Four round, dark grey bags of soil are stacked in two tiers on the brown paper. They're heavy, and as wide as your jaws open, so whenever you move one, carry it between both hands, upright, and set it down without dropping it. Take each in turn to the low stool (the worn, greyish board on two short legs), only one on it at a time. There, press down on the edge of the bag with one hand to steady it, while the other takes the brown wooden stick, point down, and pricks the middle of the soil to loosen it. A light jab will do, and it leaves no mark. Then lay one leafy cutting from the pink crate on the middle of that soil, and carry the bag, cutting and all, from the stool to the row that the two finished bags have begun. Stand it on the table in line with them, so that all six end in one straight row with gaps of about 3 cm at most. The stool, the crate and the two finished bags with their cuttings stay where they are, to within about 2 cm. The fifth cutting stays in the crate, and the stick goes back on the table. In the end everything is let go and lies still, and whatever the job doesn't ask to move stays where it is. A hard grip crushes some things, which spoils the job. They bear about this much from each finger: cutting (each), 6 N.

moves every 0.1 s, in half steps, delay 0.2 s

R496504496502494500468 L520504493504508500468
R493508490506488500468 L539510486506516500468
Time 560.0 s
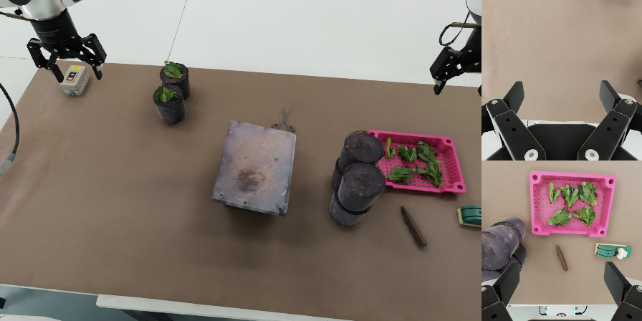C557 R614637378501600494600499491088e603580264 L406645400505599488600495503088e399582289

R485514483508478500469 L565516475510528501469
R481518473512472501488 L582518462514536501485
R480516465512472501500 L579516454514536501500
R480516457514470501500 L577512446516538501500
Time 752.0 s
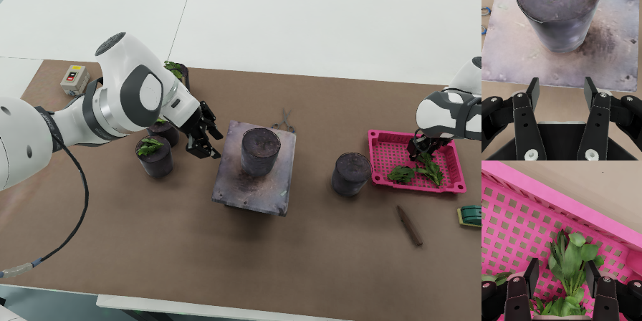C557 R631715391499600499595501530052e617593287 L485675374550587495491500400056e405579274

hold
R504502502
R502502502
hold
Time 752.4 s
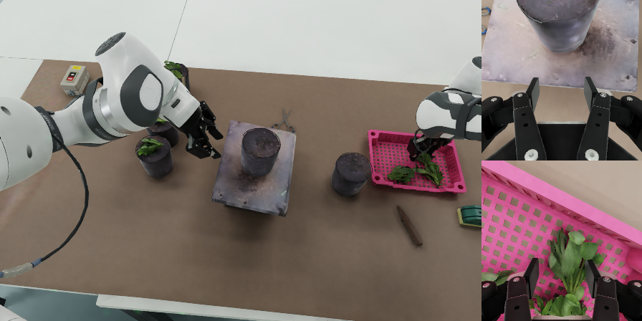C557 R631714391500600499595501530052e617593287 L485675374550587495491500400056e405579274

hold
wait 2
R500502502500500500474
R500502502500500500474
R500502502500500500476
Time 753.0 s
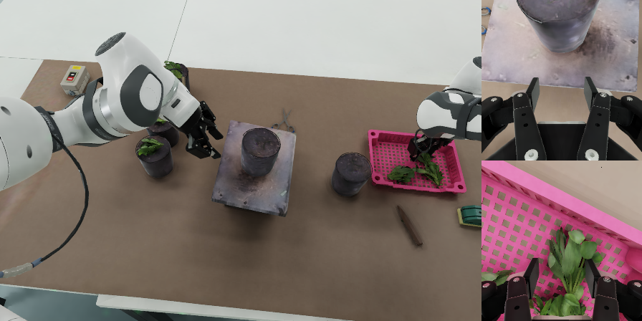C557 R631714391499600499595501530051e617593287 L485675374550587495491500400056e405579274

R500502502500500500493
hold
hold
hold
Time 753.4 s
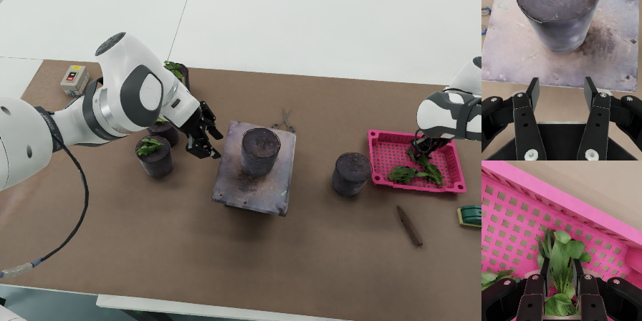C557 R631714391500600499595501530026e617593287 L485675374550587495491500400056e405579274

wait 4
R500482502
R500462502
R496430502500498500500
R492402496500494500500
R475372489498484500500
R459354482498474500500
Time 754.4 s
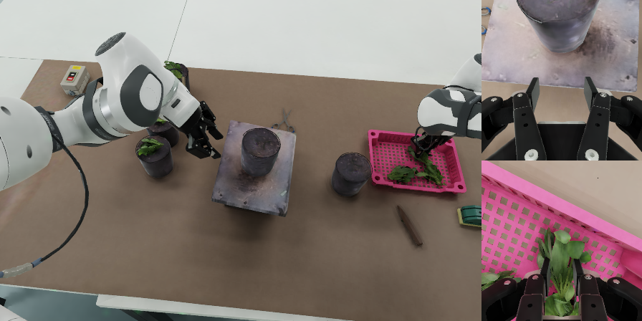C557 R631710392500600501595500530026e616591285 L485675374550587495491500400056e405579274

R441346477498466502500
R431346474498462504500
R412360469498460506500
R396376468498458506500
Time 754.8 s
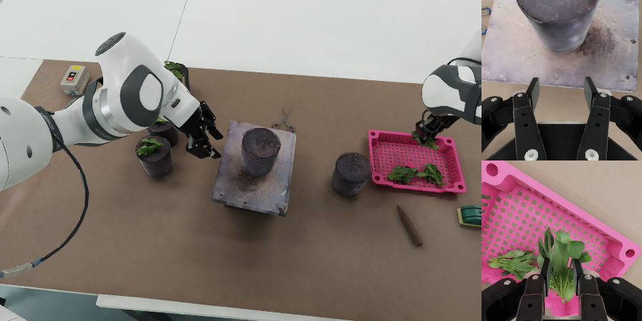C557 R626692392503600501591497540026e612587279 L485675374550587495491500400056e405579274

R390408468496460508500
R389436470496464508500
R393454472496468508500
R421470478498476508500
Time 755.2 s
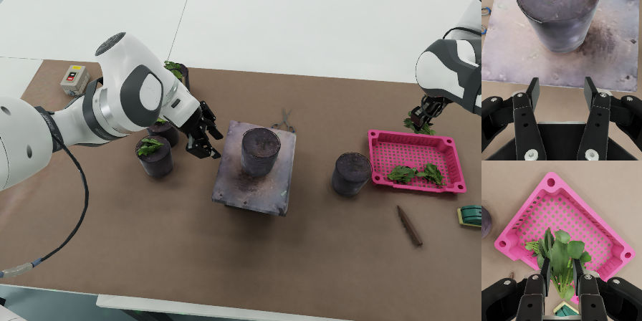C557 R613675389503600501582497557026e607583272 L485675374550587495491500400056e405579274

R421474476498478508500
R417474472498476508500
R404472467496474506500
R422472468496478506500
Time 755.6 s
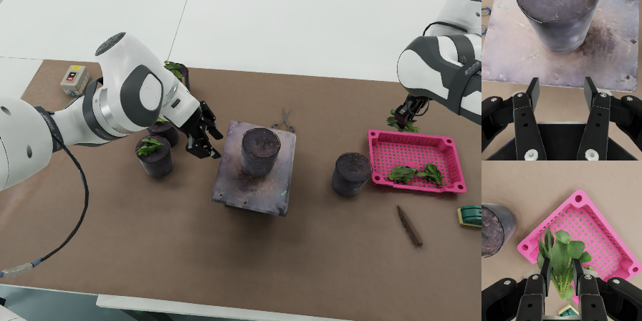C557 R601672388503600501576497565026e604582270 L485675374550587495491500400056e405579274

R420470466496478506500
R418470466498476506500
R406470465498474506500
R424474468496478506500
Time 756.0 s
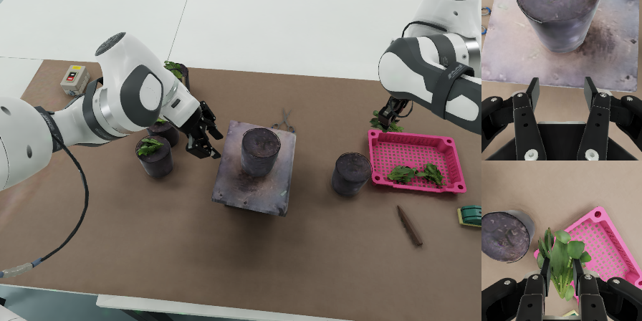C557 R588670387503600501568498573026e601582269 L485675374550587495491500400056e405579274

R422472466496478506500
R418470468496476506500
R408468467496474506500
R424470470496478506500
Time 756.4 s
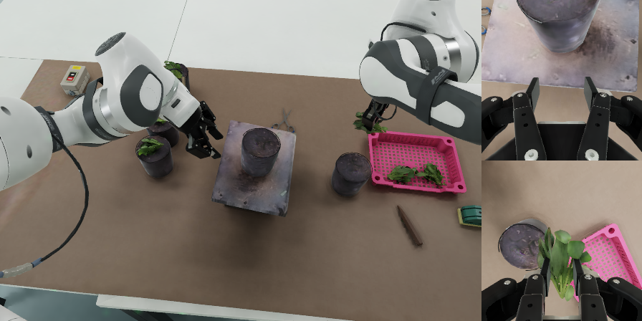C557 R578669385503600501562497578026e599582268 L485675374550587495491500400056e405579274

R422470470496478506500
R420468470496476506500
R410468469496474506500
R427470472496478506500
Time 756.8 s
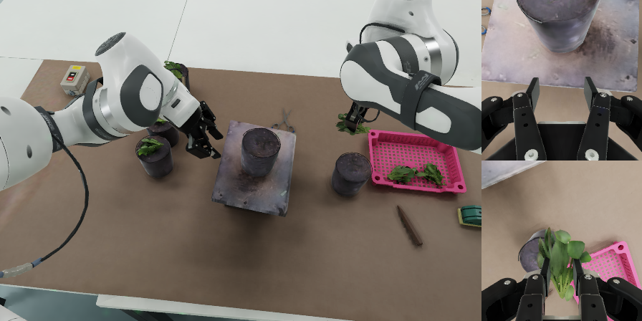C557 R567667383502600501555498584026e598582267 L485675374550587495491500400056e405579274

R423472474494476504500
R419472476494474504500
R407472475494472504500
R427478482494478504500
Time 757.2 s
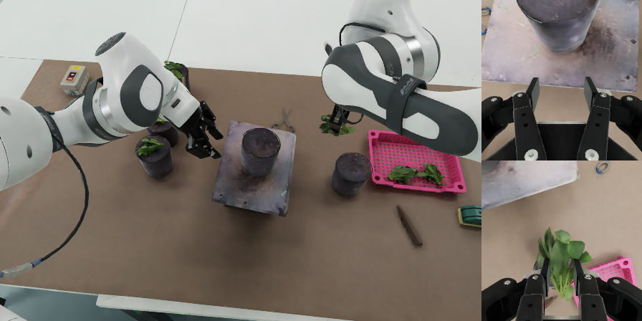C557 R554663379502600502546498589026e596582267 L485675374550587495491500400056e405579274

R425480484494476504500
R423482486494474502500
R411480483494472502500
R429482486494476502500
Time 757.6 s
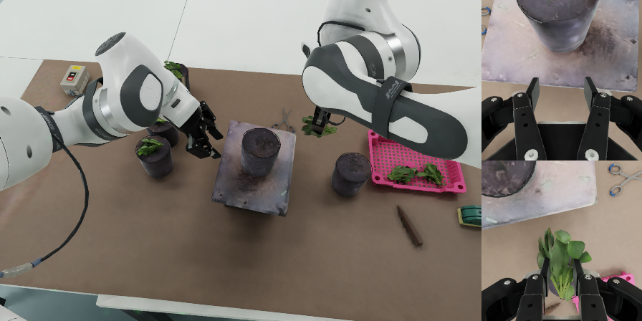C557 R544661377501600502538498592026e594582268 L485675374550587495491500400056e405579274

R427482486496476502500
R425480486496476500500
R413478483494472500500
R429482484494476500500
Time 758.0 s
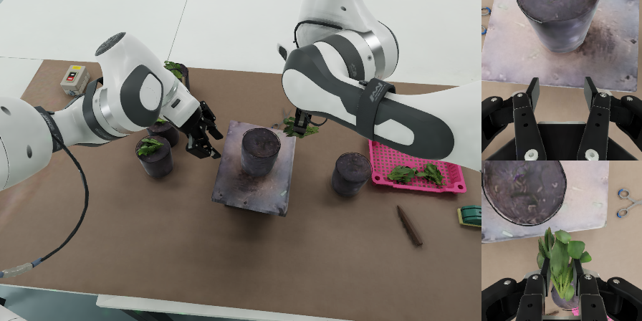C557 R533659376500600502529498596026e593583271 L485675374550587495491500400056e405579274

R425488486494476500500
R427494488494478500500
R425496486494478500500
R437510487494480502500e476518529
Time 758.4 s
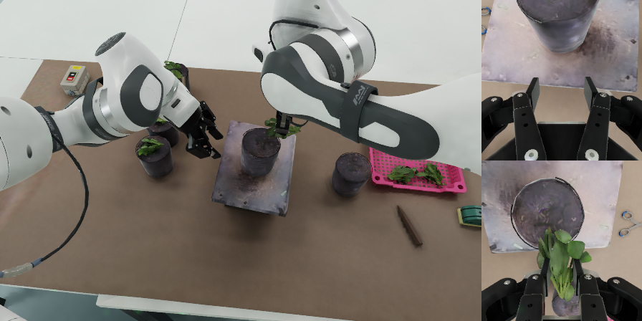C557 R522658374500600502520498598026e591585275 L485675374550587495491500400056e405579274

R454520490494486500500
R472526493494488500500
R480524495496490500500
R486520497498492500500
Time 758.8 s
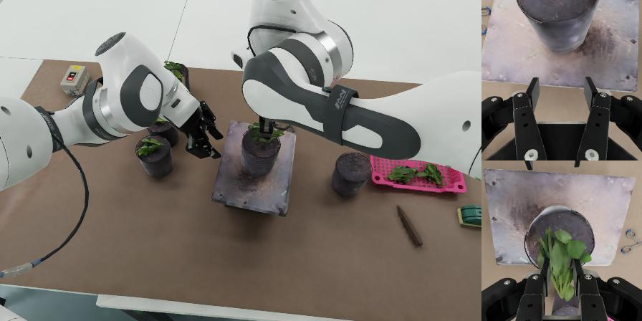C557 R513660372500600500513499599026e589587279 L485675374550587495491500400056e405579274

R490518499498492500500
R494518498500492500500
R494520496500492500500
R496520494500494498500
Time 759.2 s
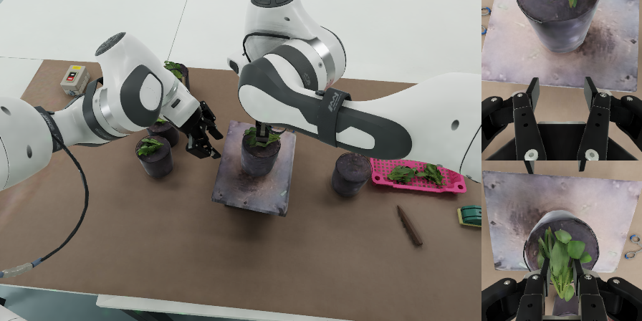C557 R511663372500600500512500599026e588588280 L485675374550587495491500400056e405579274

R498518494500494498500
R498512494498494498500
R498506494498494498500
R498504494500494498500
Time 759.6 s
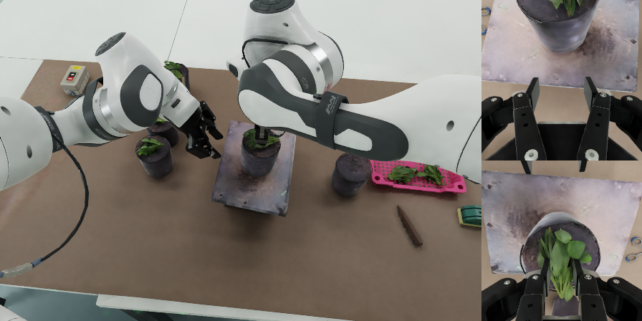C557 R511666373500600500512500599026e588589281 L485675374550587495491500400056e405579274

R498502494500494500500
R498502494
R498500494
R500500492
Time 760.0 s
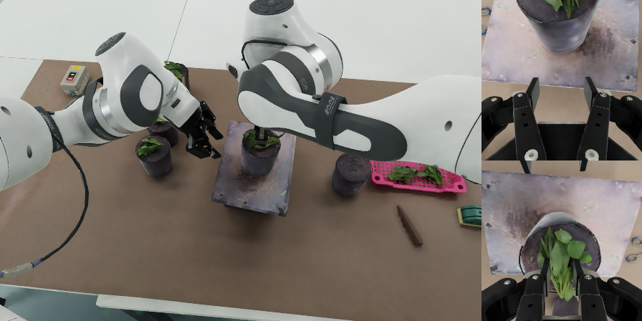C557 R511666373500600500511500599026e588589281 L485675374550587495491500400056e405579274

R500498494
R500496494
R500496492
R500496492
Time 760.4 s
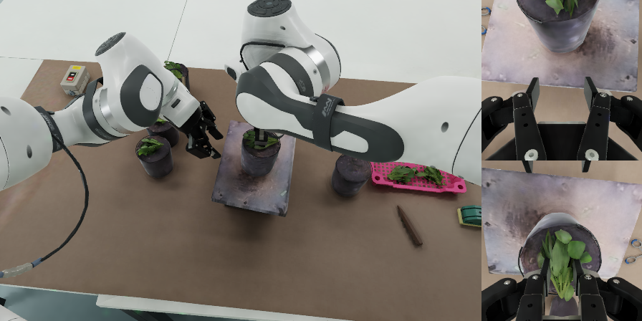C557 R511667373500600500509500600026e587589281 L485675374550587495491500400056e405579274

R502496494
R502498496
hold
hold
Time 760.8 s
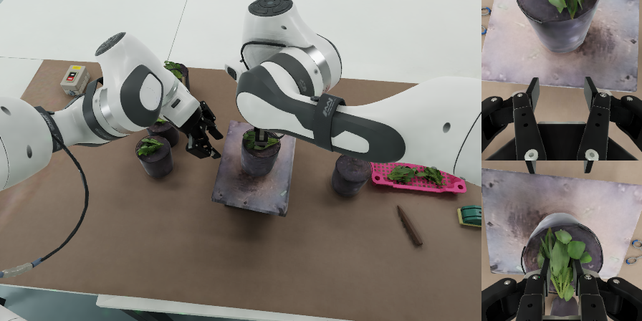C557 R511666372500600500509500600026e587588280 L485675374550587495491500400056e405579274

hold
hold
hold
R500500500500500500530
R500500500500500500530
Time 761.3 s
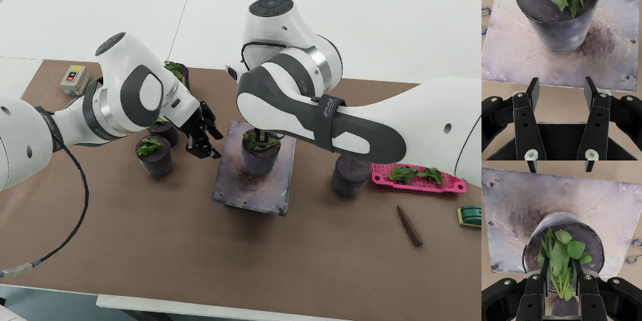C557 R511666372500600500509500600026e587588280 L485675374550587495491500400056e405579274

R500500500500500500528
R500500500500500500514
hold
hold
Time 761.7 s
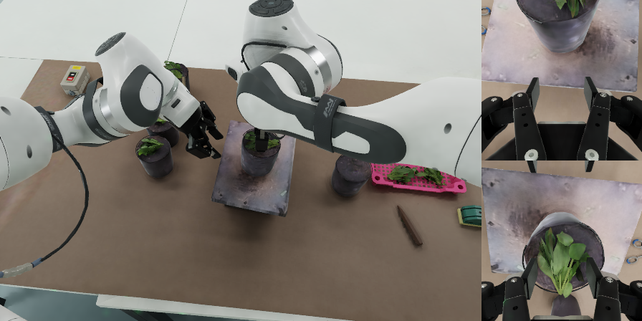C557 R511666372500600500509500600056e588588280 L485675374550587495491500400056e405579274

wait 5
R504480500500500502500 L504502498
R508460500500500506500 L508504498
R524458497501500520500 L514506499
R538464496502500532500 L518510499
R556480493506500542500 L524514499
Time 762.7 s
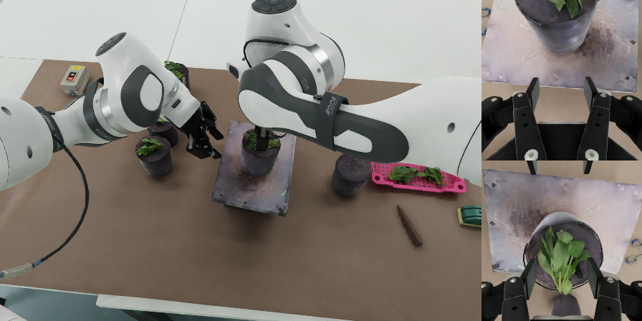C557 R511664372497600499509501600056e588587278 L486675373550587495491500400056e405579274

R571494486508502542500 L526516501
R575502480508502542500 L530518502
R573504476508502542500 L530520504
R561514479508502536500 L530520506
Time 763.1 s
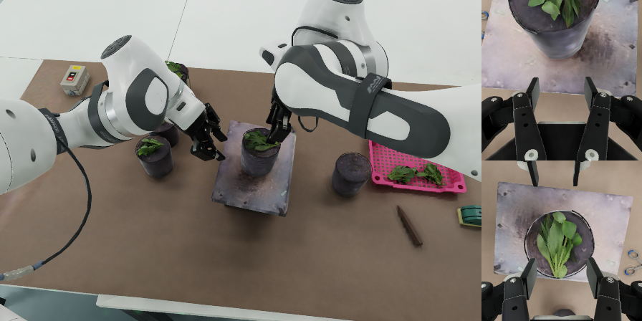C557 R517660373472596500508502600056e592583268 L488676372550587496490501400056e405579274

R549524483506502532500 L528520507
R521546485505500520500 L528518509
R499558488503500510500 L528516509
R485546489 L523512511
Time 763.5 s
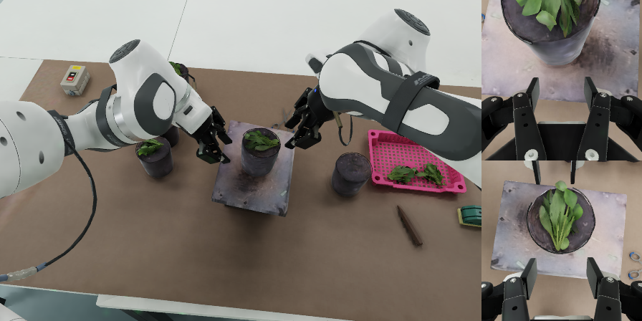C557 R527664371452587504509501600056e593579257 L491678371549587496490501400056e406579275

R474540493 L523510511
R468534494 L523508513
R466534498 L523508513
R466532500498494504500 L523508513
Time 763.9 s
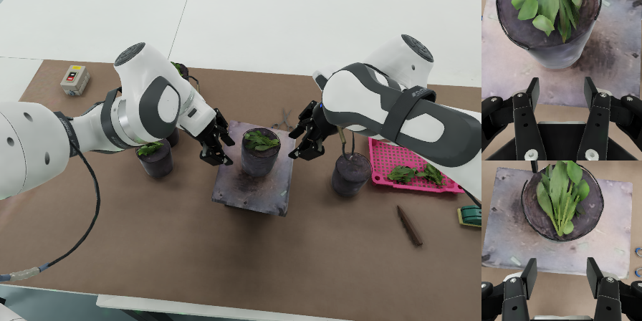C557 R529671370452587506511499599056e593579257 L493679371549587496490501400056e407580276

R466528502498494504500 L521506513
R466524502498494504500 L521506513
R468520502498496504500 L521506515
R468520502498496504500 L521506515
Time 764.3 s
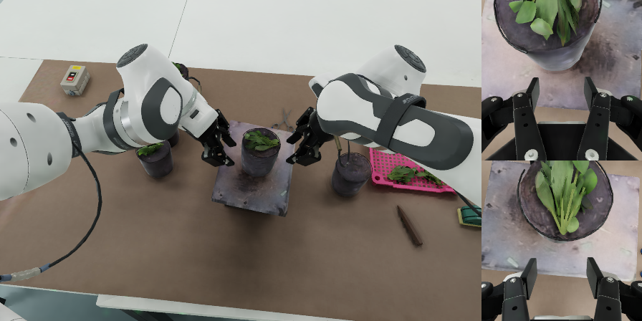C557 R528676370452587506511499599056e593580258 L493679371549587496490501400056e407580276

R468518502498496504500 L521506515
R468518500498496504500 L521504515
R468512500498494504500 L519504515
R470508500498494504500 L517502513
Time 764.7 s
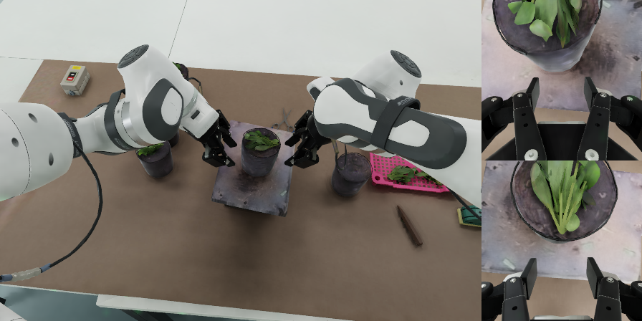C557 R527679370452587506511499599056e593580260 L494680371549587496490501400056e408580276

R470502500498494504500 L513502511
R470500502498496504500 L510500507
R472500502498496504500 L504498502
R474498503
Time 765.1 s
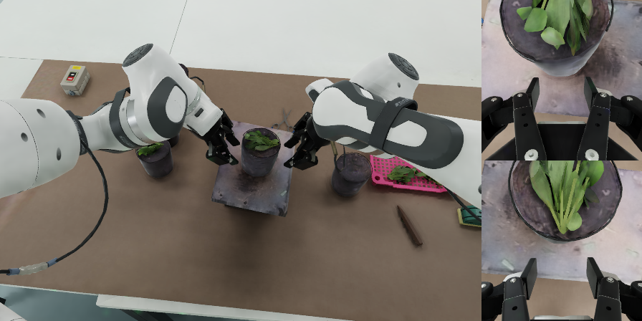C557 R527680370452587505510500599056e594580261 L496681373549587495491500400056e409580279

R480498505 L498496496
R488496507 L496496496
R494498506 L496498496
R498498504 L496498496
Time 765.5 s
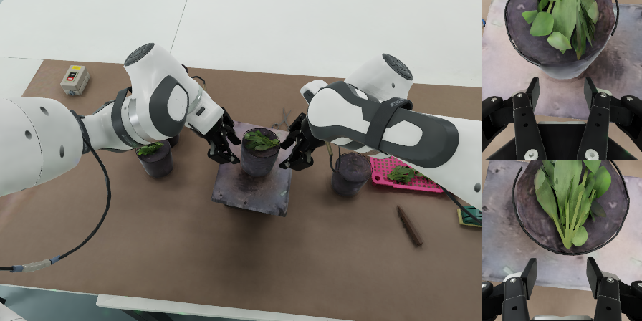C557 R523680369451587504509500600056e594580262 L497681373550587495491500400056e409581279

L496498496
R502498498 L496498496
R504498496 L496498496
R504498496 L496498496
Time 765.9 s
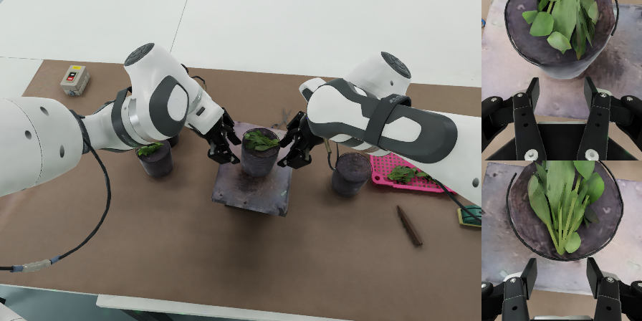C557 R523680370450586504509501600056e594581263 L497680373550587495491500400056e409581279

R504498496 L496498496
R504498496 L496498496
R504498496 L496498496
R504498496 L496498496
R504498496 L496498496
R488498497 L512498495
R472498499 L528498492
R460498500 L538498492
R454500504 L544498496
R456504508 L546498504
R447504509 L554498505
R449486509 L554480505
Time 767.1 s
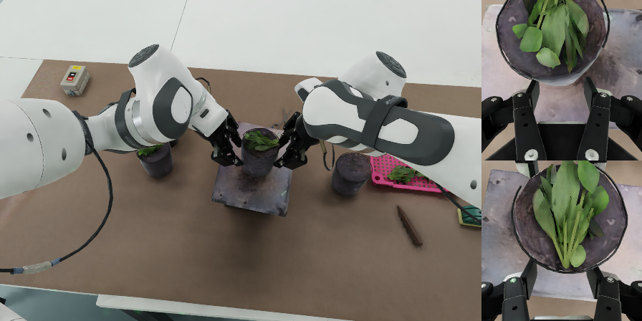C557 R520679369450587503510502600056e593581263 L499680371550587494490499401056e410581279

R449466509 L552462505
R440434507 L536432500
R430404502 L520404495
R402408495 L491408489
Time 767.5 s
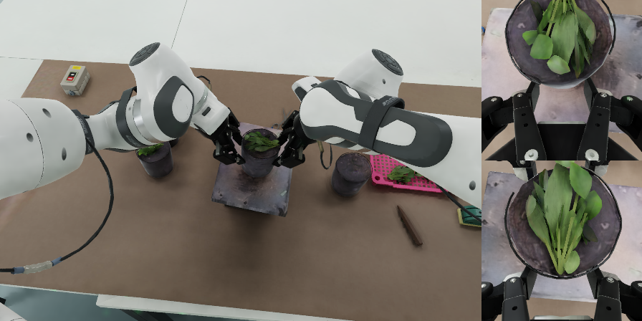C557 R520678370452587504510501599056e593581263 L500679372550586495491500400056e409580279

R378422489504498504500 L465422484
R361446483504498504500 L445444477
R379466481 L463464478
R375478485502496506500 L457476480
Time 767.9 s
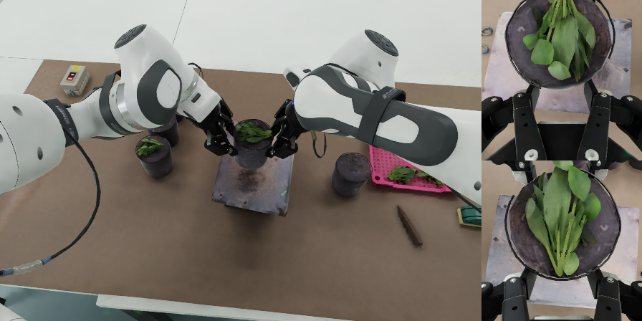C557 R513669370452588504510501599056e592581263 L495669372550586494491499400056e406579274

R368486489502496506500 L451484481
R354488490502498508500 L437486483
R370488493502498508500 L453484485
R366486493501498510500 L447482485
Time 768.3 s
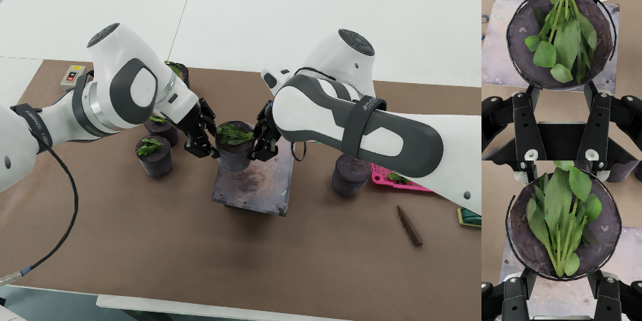C557 R501667366454589504510501599056e591581264 L483668368550586494491498400056e401578267

R364484493501496510500 L445480483
R354482490504498508500 L435478482
R370482493503498510500 L451478485
R366484491503498510500 L447478483
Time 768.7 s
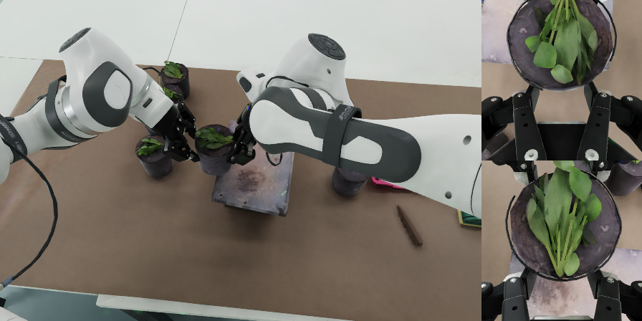C557 R491667365454589503510501600056e589583268 L473668367551586494492498400056e398578263

R362484491501498510500 L443478481
R352484488501498510500 L433480480
R368484491501498510500 L451480483
R366486493501498512500 L447480483
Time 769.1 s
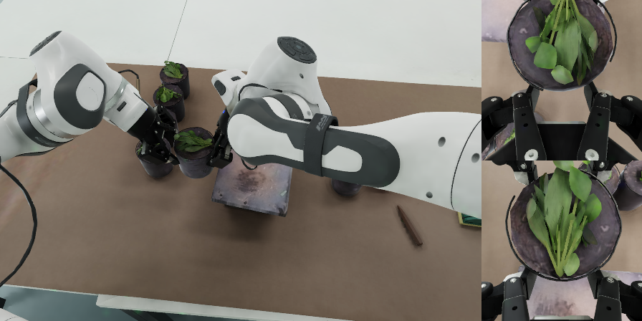C557 R479667363455589504510501600056e587585273 L461668365551586494492498400056e395578258

R362486493503498512500 L445480483
R352486490503498512500 L435480480
R368486491503498512500 L451480483
R368502491503498512500 L451494481
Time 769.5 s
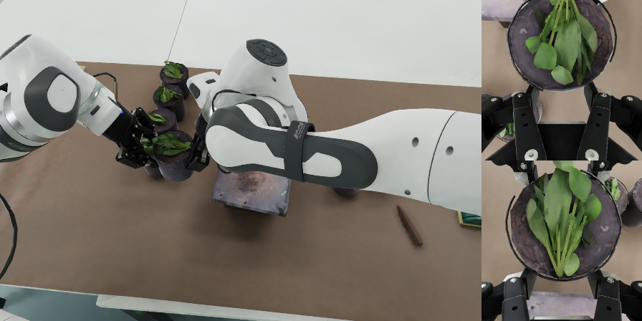C557 R468667361455589503509501600056e583589278 L449668363551586494492498400056e393579253

R370516493503498510500 L451508483
R366526491503500510500 L449518483
R378546493503500512500 L459540484
R390564496503500512500 L473556487
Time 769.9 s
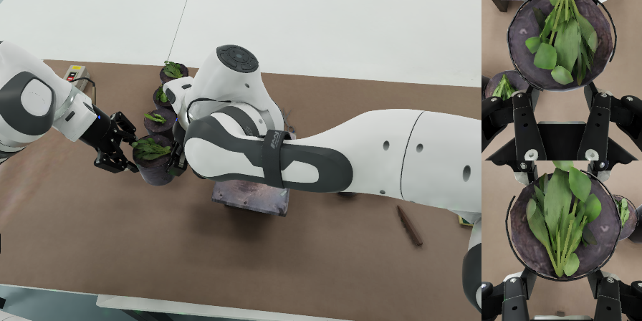C557 R455670359455589503509501600056e577594284 L437671361551586495492499400056e391579249

R408564501503500512500 L490554491
R426572506503500510500 L506564496
R437576511505500510500 L518570503
R443570513505502510500 L526568505
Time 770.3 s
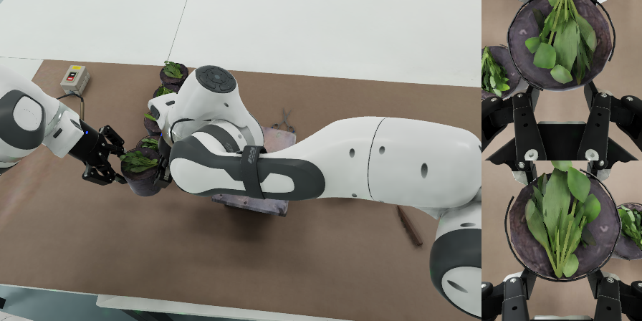C557 R448681357455589501508503600056e572599288 L430681358550586496493500400056e390579250

R449574513507502510500 L532574508
R455576514507502510500 L536578508
R457568514507502510500 L540570508
R459558514507502510500 L540560508
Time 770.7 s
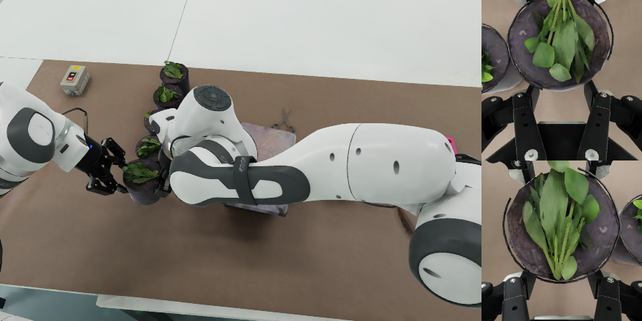C557 R446693357454589501508504600056e570604292 L428693359549587497493501400056e392579255

R457544514509500511500 L540548510
R457536514509500511500 L540540510
R469518510509500511500 L526524507
R484512507510498509500 L516514505
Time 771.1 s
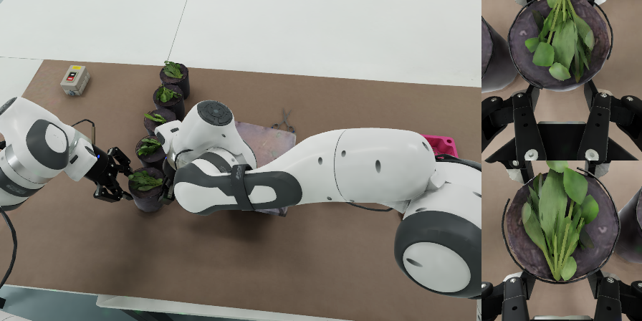C557 R446702358454589500509505599056e569607295 L428702360549587497493501400056e393578262

R494510504510498509500 L508510504
R504510502510498507500 L502510504
R512508503508498506500 L498508506
R518506501506496504500 L496506506
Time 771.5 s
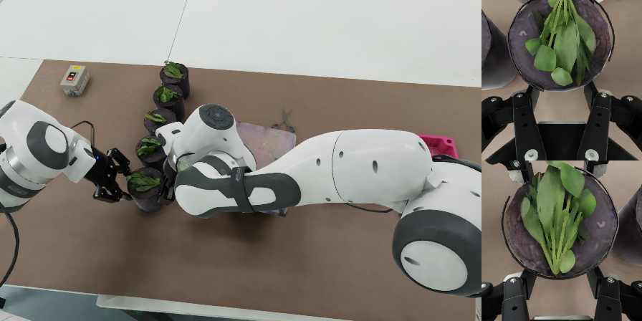C557 R446703359452588502510503599056e569607296 L427703360550587497493501400056e393578263

R522504499506496504500 L492506506
R526502499506496502500 L488506505
R526502493506496502500 L484506507
R523502487 L483506509
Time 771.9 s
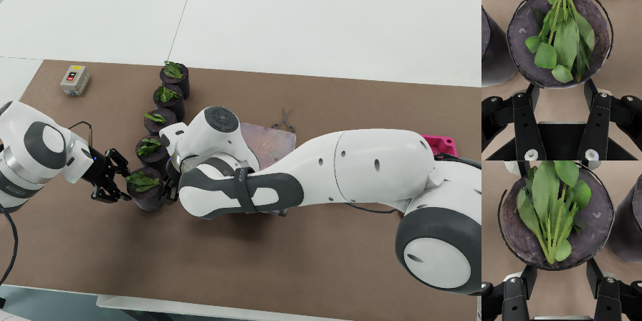C557 R447704360451587503510502599056e570607296 L426703360550586497492501400056e393578263

R517502485 L485506511
R511502485 L487506511
R507502486 L489506511
R507502488 L489506511
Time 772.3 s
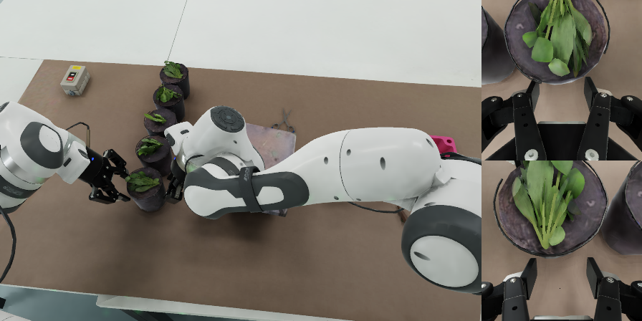C557 R449703360451587504510502599056e571606296 L425703359551586497492501400056e392578264

R507502490 L491506512
R506502492 L491508510
R504500496 L494508508
L496508504
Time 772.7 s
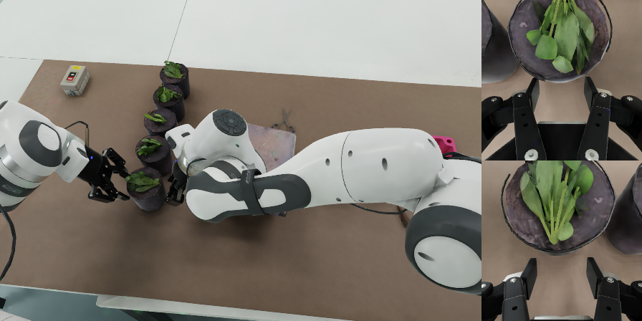C557 R450704359450587504509500600056e572605295 L424703361551586497492501400056e393578265

L498504500
hold
L502498496
L502496498
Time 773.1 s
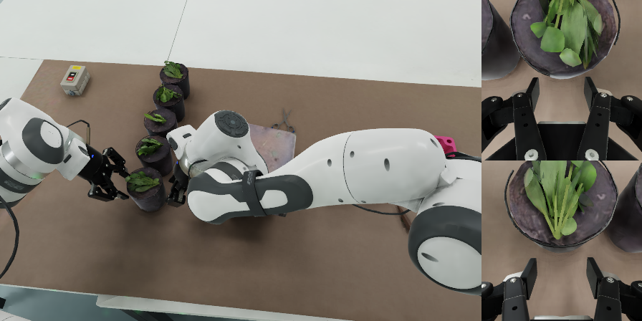C557 R451704358450587504508500600056e572605295 L423704361550587495491499400056e393578267

L502496498
L500496498
L500496498
L500496498
